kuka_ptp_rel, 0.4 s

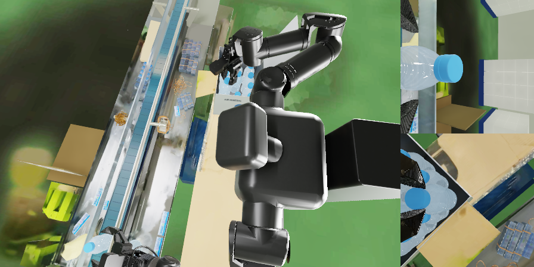R joints 87 -40 -69 -153 -2 55 66, 109 -474 302, 2 1 -100, 73 -68 1, 32. L joints 6 36 9 -118 42 39 9, 556 354 313, 92 -5 -39, -5 -100 0, 95. Camera 161 167 1242, 5 -33 -94, -99 -14 0

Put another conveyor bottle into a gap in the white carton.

R: PTP_REL {A1 -1.88, A2 -1.87, A3 9.84, A4 6.85, A5 0.74, A6 -5.64, A7 -7.41}
R: GRIP(0.0)
L: PTP_REL {A1 -0.19, A2 -0.12, A3 -0.12, A4 -0.02, A5 -0.10, A6 0.01, A7 -0.17}
